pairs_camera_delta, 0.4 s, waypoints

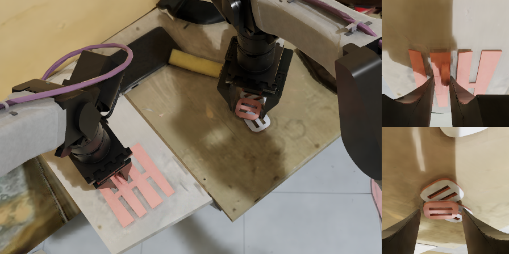R 101 -39 770, 10 42 90, 95 24 -22, 54. L -125 84 736, 1 31 95, 80 -57 18, 19. Camera 708, -9 -41 -91

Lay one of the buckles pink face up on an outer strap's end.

R: position x=+0 y=-1 z=+0 rotation rx=+0.1 ry=+0.0 rz=-0.2 grip=-1 | L: position x=-8 y=-5 z=+0 rotation rx=+0.7 ry=-2.1 rz=-0.8 grip=-16
